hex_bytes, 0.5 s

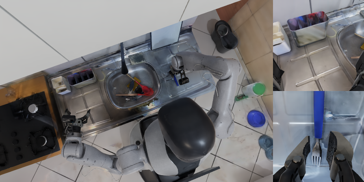R 290 1311 309, 5 99 -15, -94 0 -34, 27. L -351 1074 37, 1 28 96, 100 2 -2, 121. Camera 1345, 0 99 13, 100 0 0

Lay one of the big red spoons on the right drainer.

84186A66E8018007FFC46800800800800800800000
